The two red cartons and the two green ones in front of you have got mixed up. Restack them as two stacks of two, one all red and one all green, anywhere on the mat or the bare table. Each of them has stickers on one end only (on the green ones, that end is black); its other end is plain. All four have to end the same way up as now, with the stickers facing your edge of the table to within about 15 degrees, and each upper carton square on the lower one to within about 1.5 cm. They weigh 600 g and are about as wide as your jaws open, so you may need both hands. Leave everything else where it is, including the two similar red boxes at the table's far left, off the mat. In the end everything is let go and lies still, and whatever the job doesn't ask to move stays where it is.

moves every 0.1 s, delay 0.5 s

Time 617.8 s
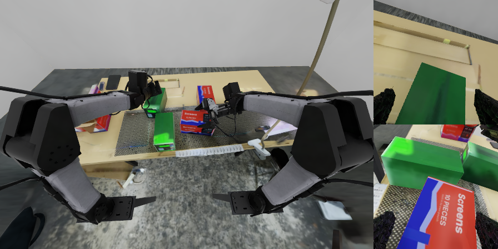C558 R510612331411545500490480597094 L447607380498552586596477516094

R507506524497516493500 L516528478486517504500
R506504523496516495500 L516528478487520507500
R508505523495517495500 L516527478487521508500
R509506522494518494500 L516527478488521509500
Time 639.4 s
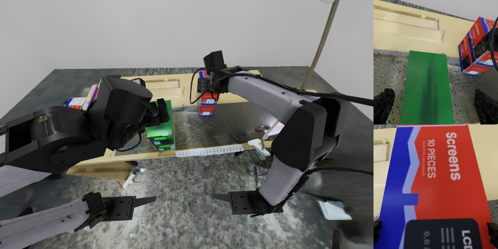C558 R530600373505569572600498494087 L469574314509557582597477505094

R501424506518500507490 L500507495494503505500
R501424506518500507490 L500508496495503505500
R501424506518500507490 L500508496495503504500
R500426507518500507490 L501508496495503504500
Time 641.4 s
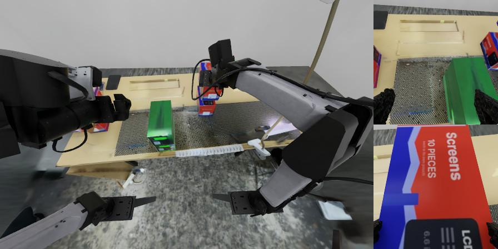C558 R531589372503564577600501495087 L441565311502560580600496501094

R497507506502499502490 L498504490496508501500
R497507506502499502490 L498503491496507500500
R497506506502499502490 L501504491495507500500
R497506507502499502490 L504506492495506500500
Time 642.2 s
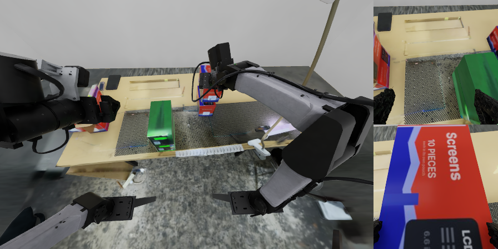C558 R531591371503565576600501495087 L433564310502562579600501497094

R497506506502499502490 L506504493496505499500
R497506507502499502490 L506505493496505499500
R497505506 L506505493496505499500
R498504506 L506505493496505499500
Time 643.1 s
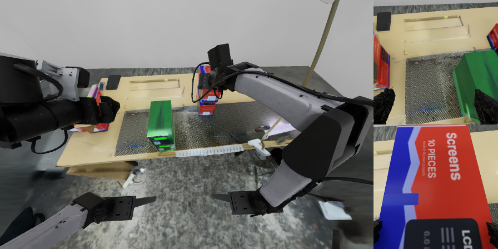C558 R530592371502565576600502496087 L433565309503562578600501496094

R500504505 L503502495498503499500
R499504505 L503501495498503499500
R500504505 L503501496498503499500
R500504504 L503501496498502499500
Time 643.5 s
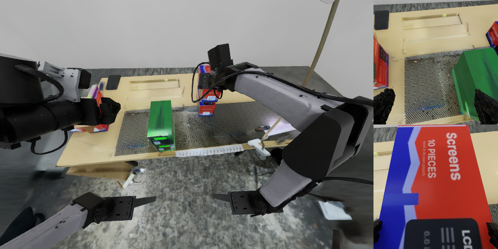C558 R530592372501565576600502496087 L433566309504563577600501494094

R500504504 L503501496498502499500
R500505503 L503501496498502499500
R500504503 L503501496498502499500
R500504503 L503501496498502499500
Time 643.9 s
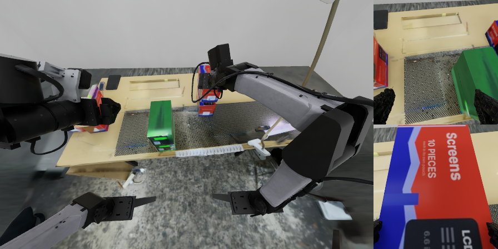C558 R530592372501564577600502496087 L434566309504564577600501494094

R500504503 L503501496498502499500
R500504503 L503501496498502499500
R500506503498500499490 L503501496498502499500
R500509503496500498490 L503501496
R500513503493500497490 L503500497
R500516502490500496490 L502499498
R501520502489500495490 L502499499
R502523499488500495490 L501499499
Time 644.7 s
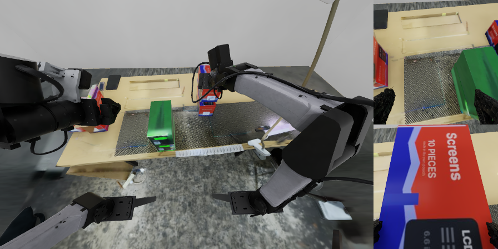C558 R530592372501564577600503496087 L434566309504564577600501493094

R503529497490500496490 L502499499
R503533497492500497490 L501499499
R503535496492500497490 L502499499
R504538494491500497490
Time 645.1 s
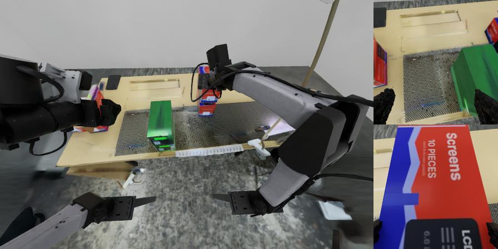C558 R529594373502567575600501496087 L434566308505565576600501493094

R504536494491500497490 L501499499
R503533495492500497490
R504536493491500496490
R504538492490500496490 L502499499
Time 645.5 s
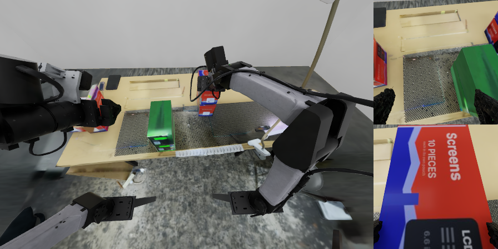C558 R529598372503571571600499497087 L434566308505565576600501493094

R505540490488500496490 L502499499
R505542489487500496490
R506545487487500495490
R505547486486500495490
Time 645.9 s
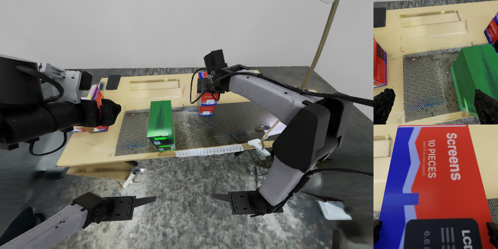C558 R530600372503571570600499497087 L434566308505565576600501493094

R506547486486500495490
R506547486486500495490
R506547486486500495490
R506547486485500495490
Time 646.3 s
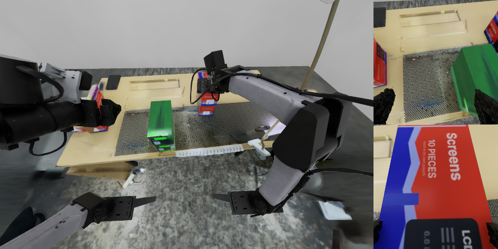C558 R529600372503570571600499497087 L434566308505565576600501492094

R506547486485500495490
R506547486485500495490
R506547486485500495490
R506547486485500495490
R506546486486500495490
R506545486486500495490
R506545486486500495490
R504529488490500496509
R503513491495500497500
R502497493499500498500
R500482496503500499500
R501482496503500499514
R501483496503500499507
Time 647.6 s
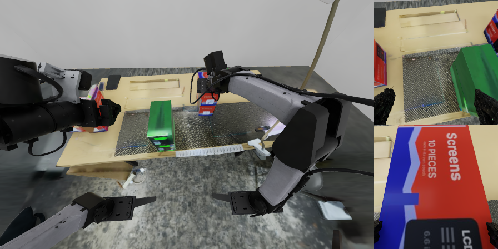C558 R529600373503570571600499497087 L434566308506565576600501492094

R502483496503500499504
R502485495
R503485495
R502485494
R499465494507499502500
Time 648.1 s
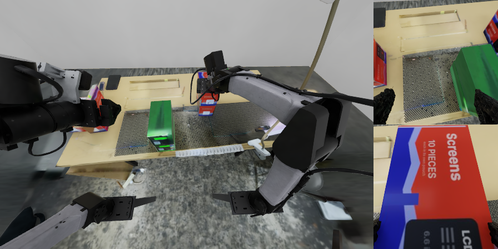C558 R529600373503570572600499497089 L434566308506565576600501492094

R495444494512498506500
R497427490515498508500
R498429490515498508500
R499417487517498509500
R506428480511497504500
R513446472503496499500
R519468463496495495500
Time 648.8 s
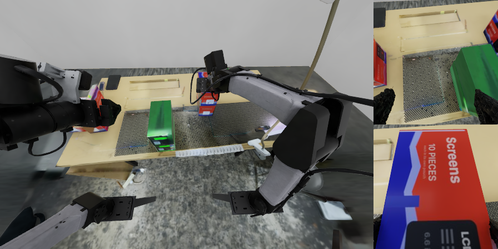C558 R529599373503568573600499497094 L434566308506565576600501492094

R523484453491494493500
R525495450489494493500
R525501444489494494500
R523504443489493495500
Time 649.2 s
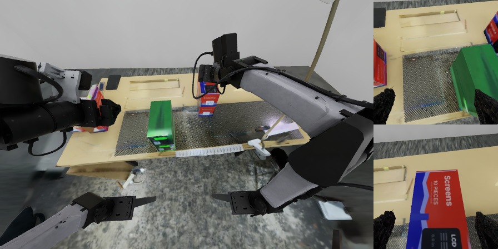C558 R529581373498557582600506498094 L434566308506565576600501492094

R522502444490492496500
R516498455492493497500
R514496460493494498500
R510499463493494498500
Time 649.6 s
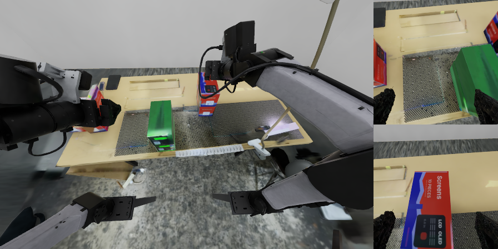C558 R535573364497556582600503501094 L434566308506565576600500492094

R511503462492494497500
R511502464493495497500
R510501467493495498500
R508502469493496498500
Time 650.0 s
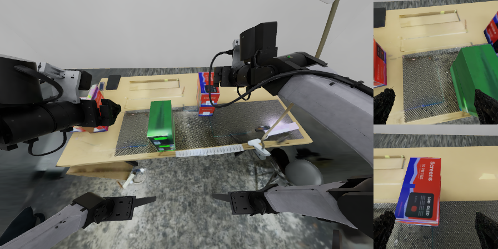C558 R541571354495559581600501505094 L434566308506565576600500492094

R507503471493496498500
R507504471493496498500
R507503471493496498500
R508503472493496499500
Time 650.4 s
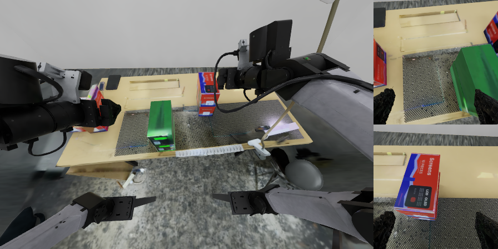C558 R543570349493559580600500508094 L434566308506565576600500492094

R506503474494497499500
R505505476493497499500
R503507478493497498500
R503506479493497498500
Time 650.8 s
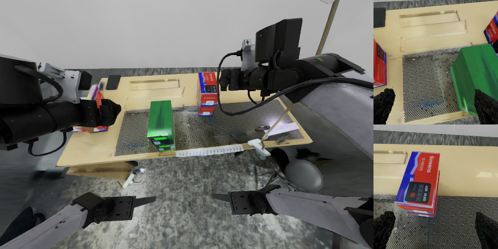C558 R544569346492559580600500510094 L434566308506565576600500492094

R503506480494498499500
R503506480494498499500
R503505480494498499500
R503504480494498499500
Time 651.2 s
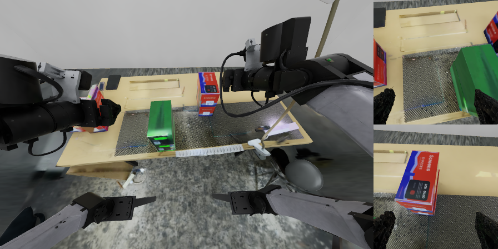C558 R545568344491559580599500511094 L434566308506565576600500492094

R503504481494498499500
R503503481494498499500
R503503481494498499500
R503503481494498499500
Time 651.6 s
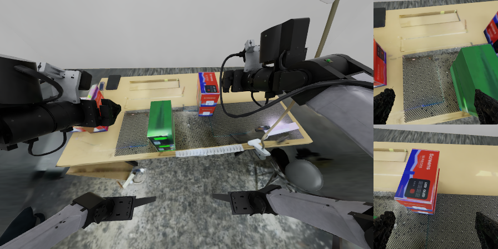C558 R545569344491560579599499511094 L434566308506565576600500492094

R503503481495498499500
R503503481495498499500
R503503482495498499500
R503505483495498499500
R503506484494498499500
R503506485494499499500
R503506485494499499500
R503506485495499499500
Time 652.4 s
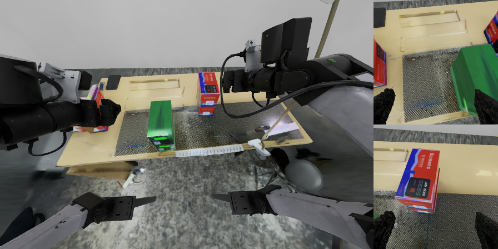C558 R545568343491560579599500512094 L434566308506565576600500492094

R503505486495499499500
R503505486495499499500
R503505486495499499500
R503505486495499499500
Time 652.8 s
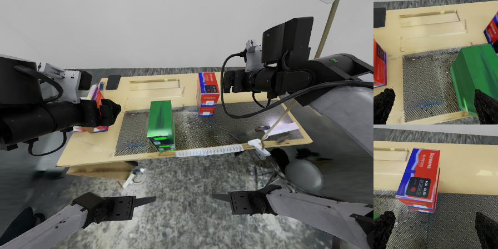C558 R545568343490560579599500512094 L434566308506565576600500492094

R503505486495499499500
R503504487496499499500
R502504490497499499500
R501504494
R500506496
R500506497497500499500
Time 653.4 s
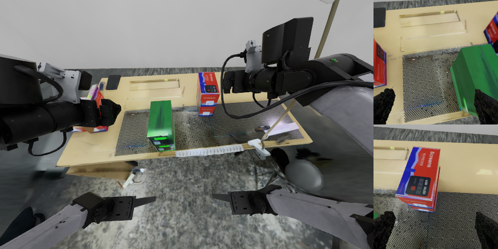C558 R545569342490561578599500512094 L434566308506565576600500492094

R500506497
R500505498
R500504499
R500504499
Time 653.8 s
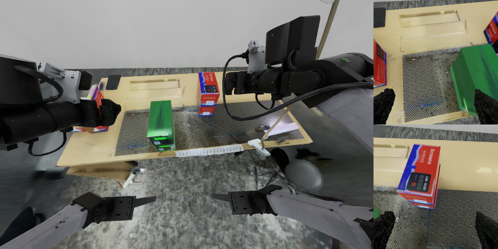C558 R546568340490562578599500513094 L434566308506565576600500492094

R500503499
R500503499
R500503499
R500503499
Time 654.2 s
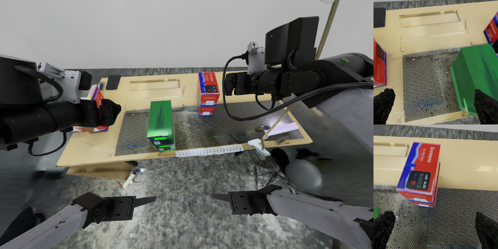C558 R546569339490563577599500513094 L434566308506565576600500492094

R500503499
R500503500
R499502500
hold
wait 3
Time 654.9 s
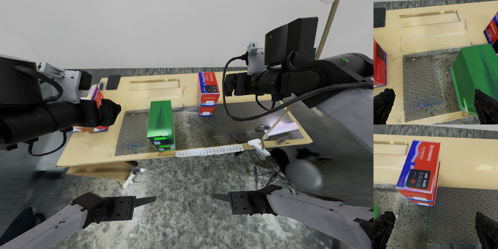C558 R546569339491564577599499513094 L434566308506565576600500492094

done
